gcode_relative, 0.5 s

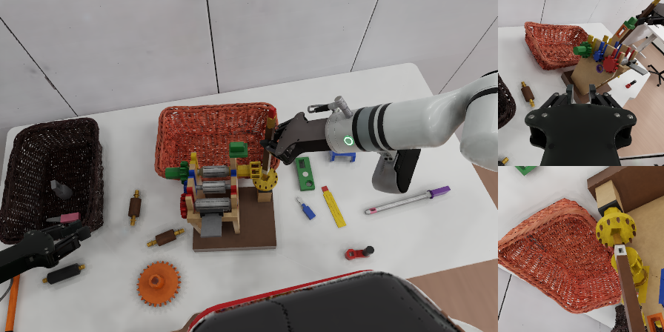R 397 -61 293, 46 55 -70, -77 64 0, 12. L 323 282 245, 44 -78 -44, -64 -62 46, 23. Camera 112 38 792, 44 -10 -89, -21 -98 0

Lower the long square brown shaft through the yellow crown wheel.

T1 G91 G1 X-0.2 Y0.0 Z-21.5 A0.0 B0.0 C0.0 S0.0
T2 G91 G1 X0.0 Y0.0 Z0.0 A0.0 B0.0 C0.0 S22.6
